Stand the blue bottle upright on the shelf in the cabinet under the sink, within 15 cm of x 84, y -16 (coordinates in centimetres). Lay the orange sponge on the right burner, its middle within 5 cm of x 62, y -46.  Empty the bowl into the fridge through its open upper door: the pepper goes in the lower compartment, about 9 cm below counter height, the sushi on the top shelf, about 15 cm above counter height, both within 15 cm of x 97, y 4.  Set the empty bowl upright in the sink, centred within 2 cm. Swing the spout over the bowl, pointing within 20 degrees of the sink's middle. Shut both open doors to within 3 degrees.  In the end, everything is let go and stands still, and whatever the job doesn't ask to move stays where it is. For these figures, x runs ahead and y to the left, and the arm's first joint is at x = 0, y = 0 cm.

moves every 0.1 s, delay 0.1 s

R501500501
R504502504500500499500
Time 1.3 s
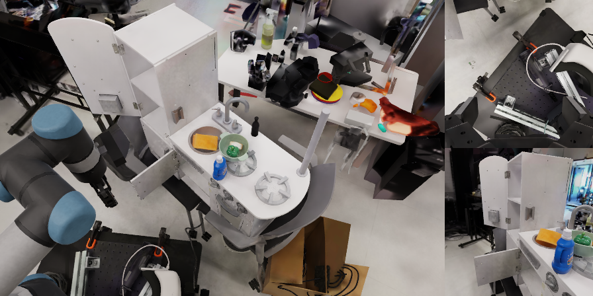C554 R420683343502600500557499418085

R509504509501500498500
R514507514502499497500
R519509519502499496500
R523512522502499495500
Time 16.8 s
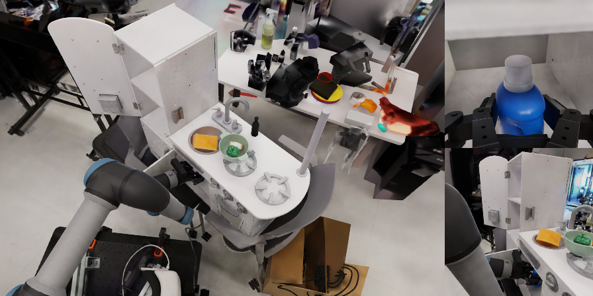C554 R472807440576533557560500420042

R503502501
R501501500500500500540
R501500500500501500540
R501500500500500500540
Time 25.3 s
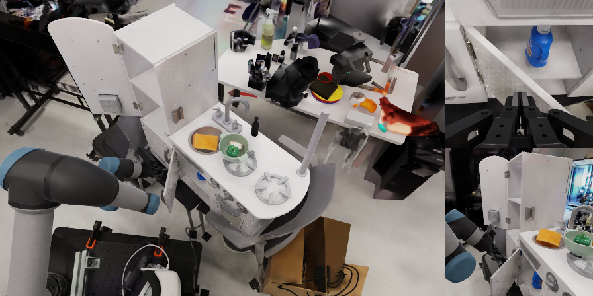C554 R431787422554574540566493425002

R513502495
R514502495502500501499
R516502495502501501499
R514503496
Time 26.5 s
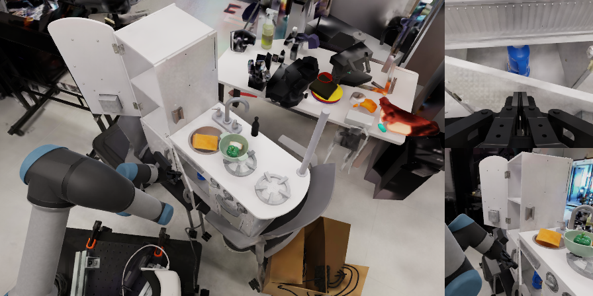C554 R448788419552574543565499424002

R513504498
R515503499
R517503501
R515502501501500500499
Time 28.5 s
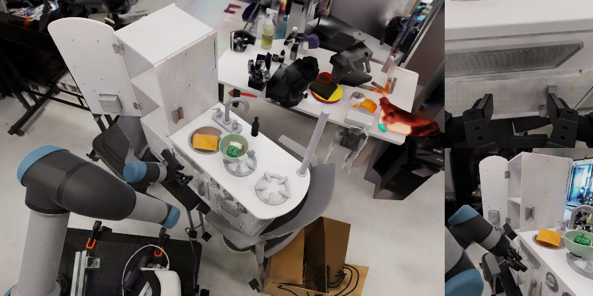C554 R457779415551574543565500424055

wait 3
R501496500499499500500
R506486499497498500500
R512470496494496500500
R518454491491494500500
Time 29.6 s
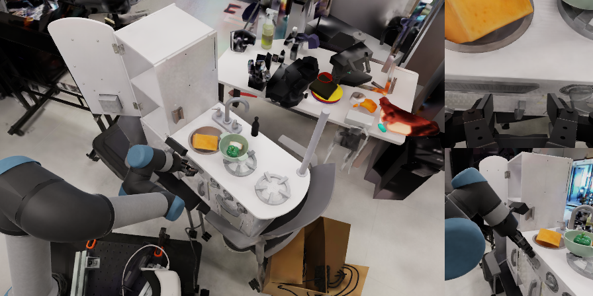C554 R465756409546581537573489433055

R508437466490490502500
R504446467492491502500
R501458472494493501500
R500474481496496501500
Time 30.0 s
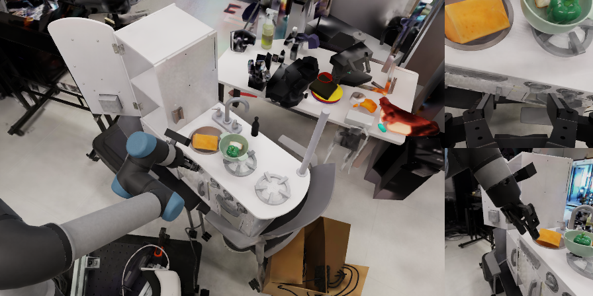C554 R467736399540586532581483443055

R500488491
R501497498
hold
hold
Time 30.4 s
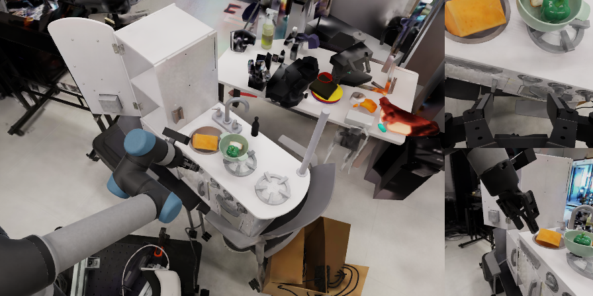C554 R467730394538587530583482447055

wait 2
R509499507500499501500
R528499522499496503500
R554501540498492506500
R574504549498488508500
R581507547499487509500
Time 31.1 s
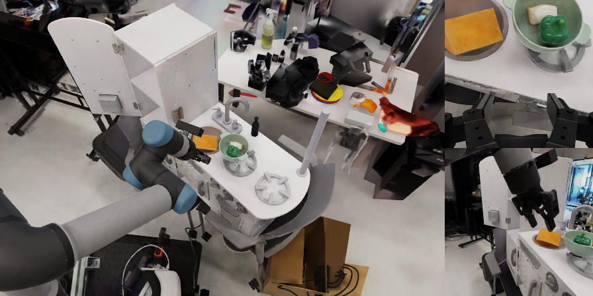C554 R479729404532589531587485452055

R574509537499489508500
R551508523500493505500
R524506510500497502500
R506503502
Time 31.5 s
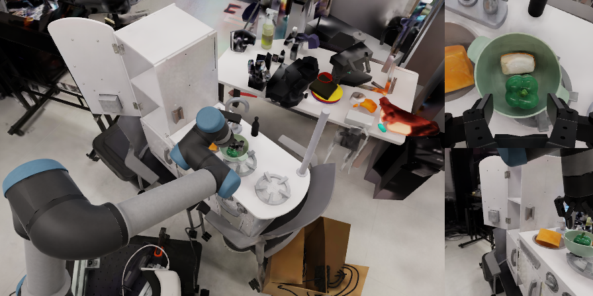C554 R503731416521592534593493463055

R500502500
hold
R500502500
R500502500
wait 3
R501506502498498503500
R502512504496496506500
R504515507495494508500
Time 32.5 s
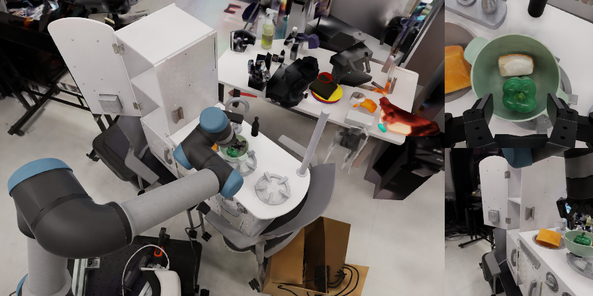C554 R504733417518593533594494465055

R503510505496496506500
R503510504498498503500
R502512503
R502515505500499501500
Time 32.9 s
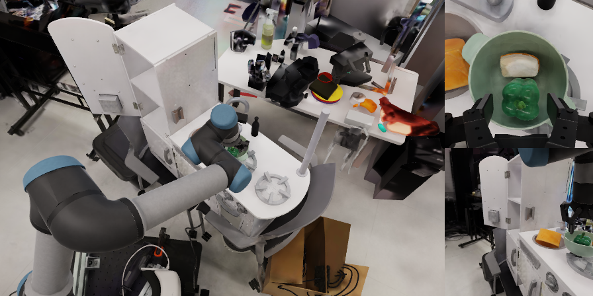C554 R505737419511595529595499469055

R501511504
R501511504
R501512504
R501515505
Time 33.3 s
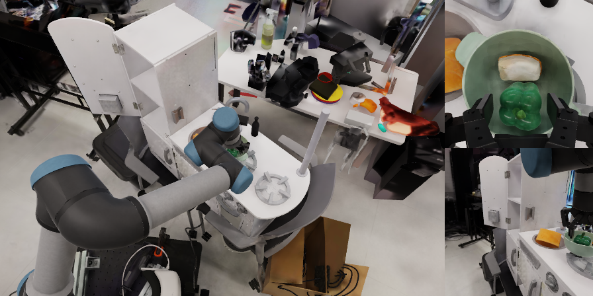C554 R505742420510595529595500470055

R501511504
R500505502
hold
R500500500500500500460
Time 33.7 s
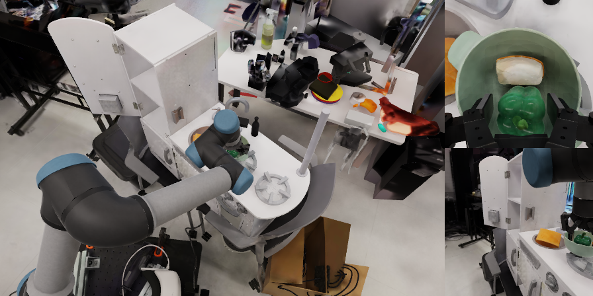C554 R505745421509595529595500470055

R500500500500500500460
R500500500500500500460
R500500500500500500460
R500500500500500500460
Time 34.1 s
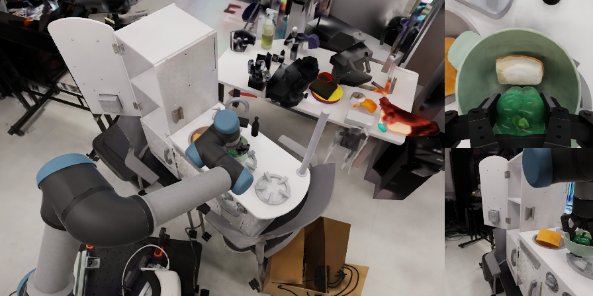C554 R505745421509595529595500470042

R500500500500500500460
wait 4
R500494500
R500488500
R500482499
R500485499
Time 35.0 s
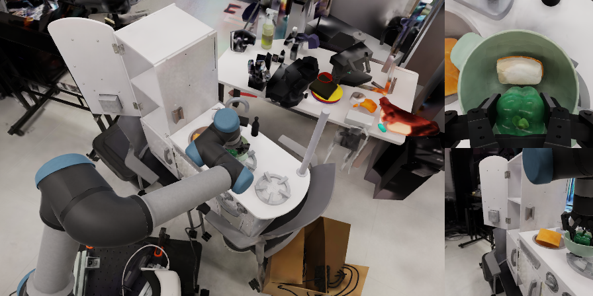C554 R505743421509595529595500470041

R500485499
R500484500
R500480500
R501483500
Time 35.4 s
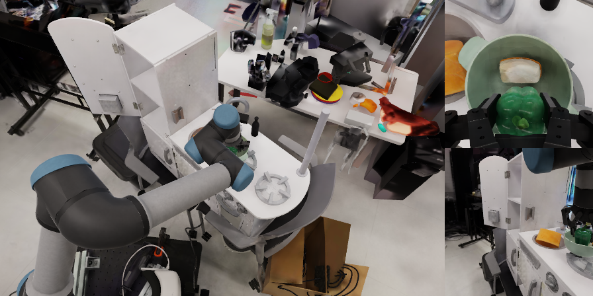C554 R505740421509595529595500470041

R500483499
R500482499
R500479499
R501484499
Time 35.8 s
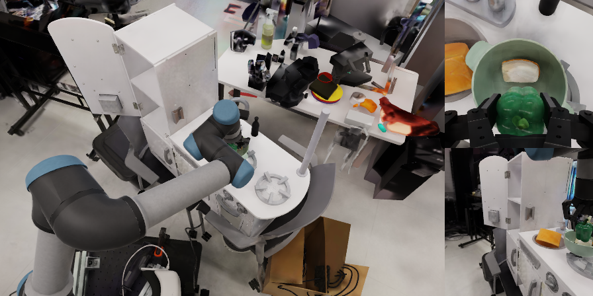C554 R505735420509595529595500470041

R501490499
R501495500
R501496500
R501496500
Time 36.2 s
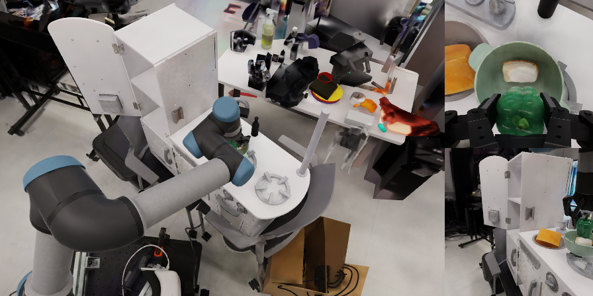C554 R505731420509595529595500470041

R500497500
hold
hold
hold
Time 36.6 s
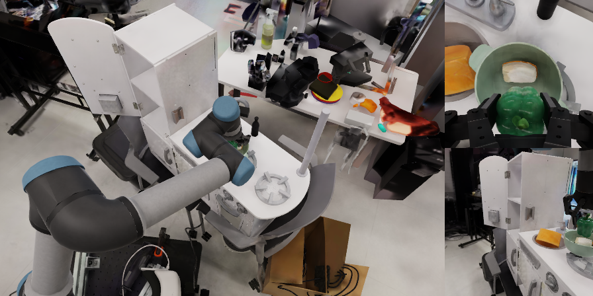C554 R505731420509595529595500470041

hold
R486496504500500498490
R451487514501502492490
R408476521503504485490
R381467519506505481490
R384467509509505482490
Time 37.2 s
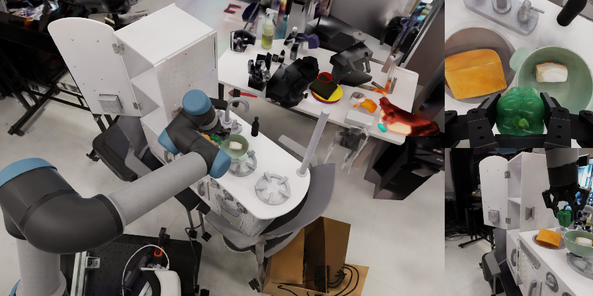C554 R484725425522593531594489467041

R417476501508504488490
R460489498505502494490
R490498499
R499502499
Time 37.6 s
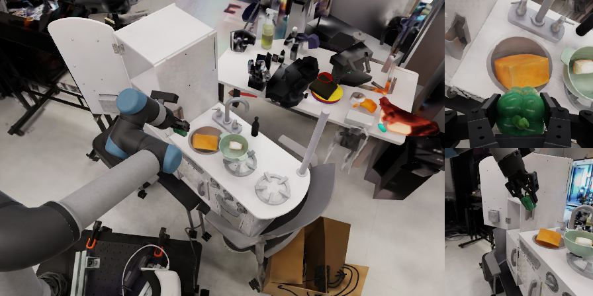C554 R458717426535586537590479462041

R499502499
R500502499
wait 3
R492508508
R469525529502502499490
R437548554504504498490
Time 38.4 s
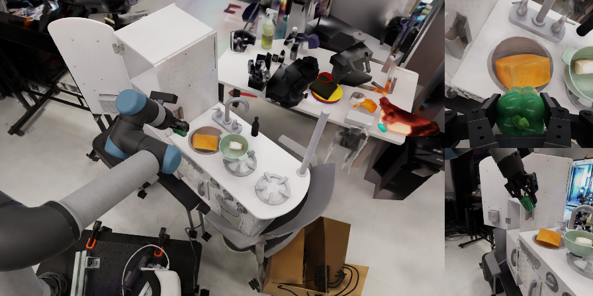C554 R456718427536585538590479462041

R408566567507506497490
R393573563509506497490
R397567548509505498490
R426547528507503499490
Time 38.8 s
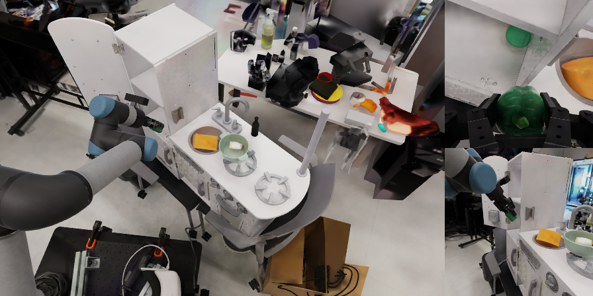C554 R423741448541580543586480454041

R464523512503501500490
R491506503
hold
hold
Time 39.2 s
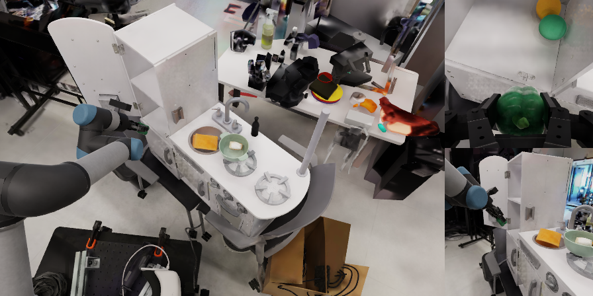C554 R410749453542578545586482452041

hold
R503502508502501499490
R510506525506501498490
R520511547513503496490
R529517563519504494490
R535523568523505493490
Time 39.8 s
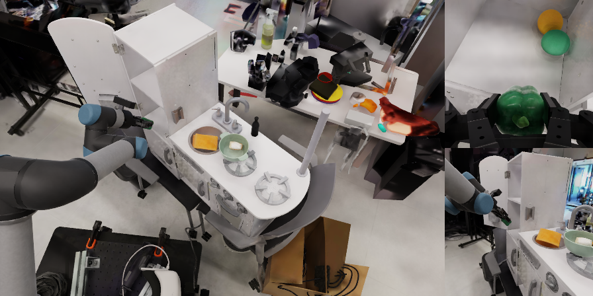C554 R413751461545574550585483449041

R538529563524505492490
R537533551524506493490
R533533536521506494490
R525529522517505495490
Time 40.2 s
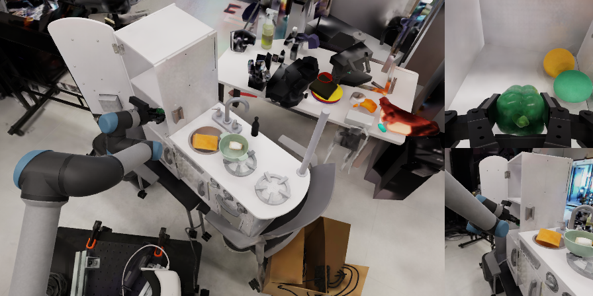C554 R427762486555549567579494439042

R516520511511503496490
R507510504505502498490
R503503500
hold
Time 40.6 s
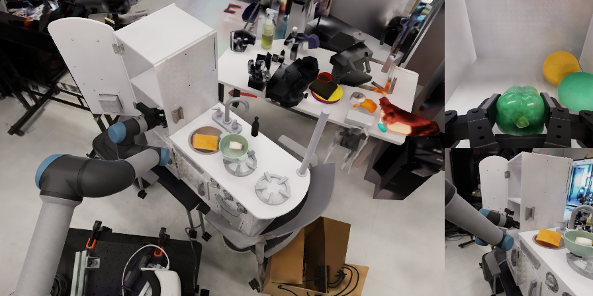C554 R432768490560538571577499436042

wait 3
R502505501
R503510502
R503515503
R502512503
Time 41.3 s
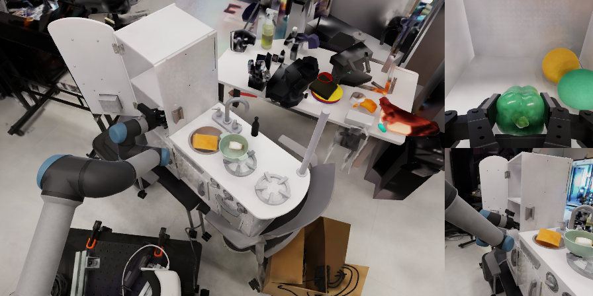C554 R432770491560538571576499435041

R501507502
R501503501
R500501500500500500516
R500501500500500500516
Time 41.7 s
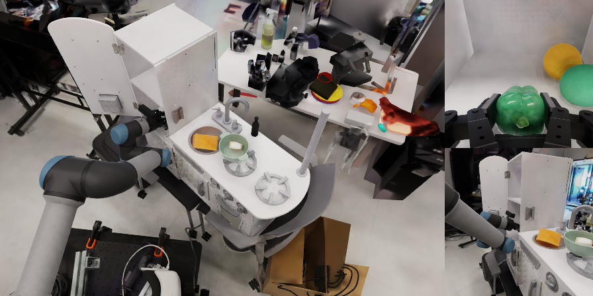C554 R433772491560538571576500435041

R500501500500500500516
R500501500500499500510
R497499497
R495497494
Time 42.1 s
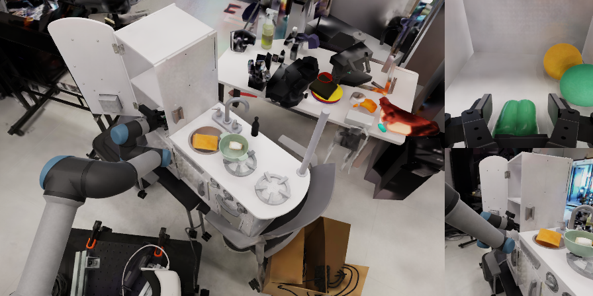C554 R433772491560538571576500436057

R494494493
R494493494
R495492495
R495492495
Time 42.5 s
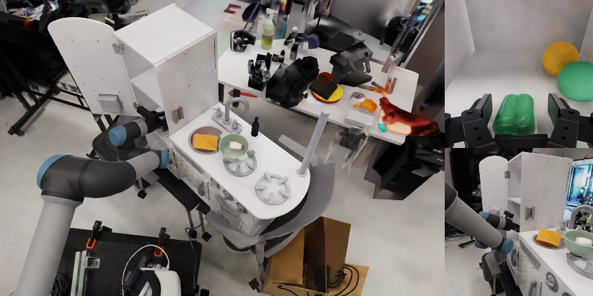C554 R431772489559538571577499436057

R496493496
R493491494
R491489492
R489487490
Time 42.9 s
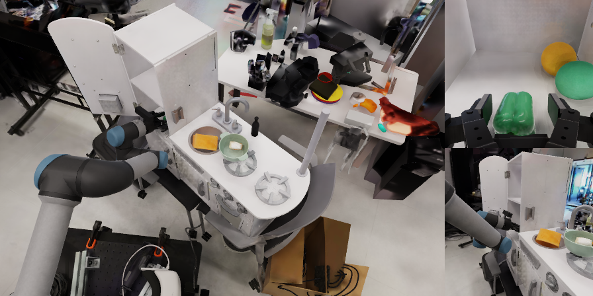C554 R430770487559538571577499436057

R491488491
R494491495
R497494498
R499496500
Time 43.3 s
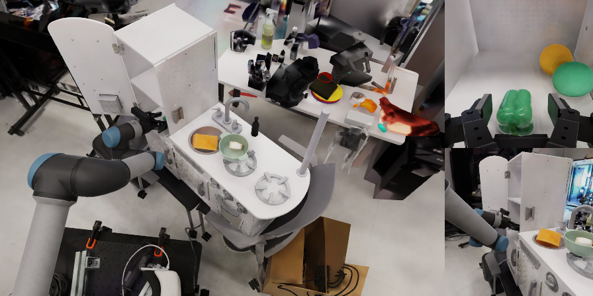C554 R427768484559538571577499436057

R499496500
R499496501
R499496501
R500497500
R500498500
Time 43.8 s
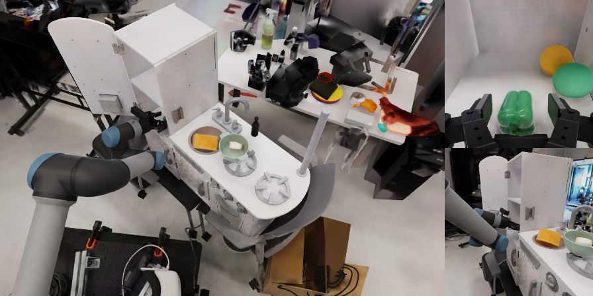C554 R427767484559538571577499436057

hold
hold
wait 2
R500498500500501501500
R499490499499502504500
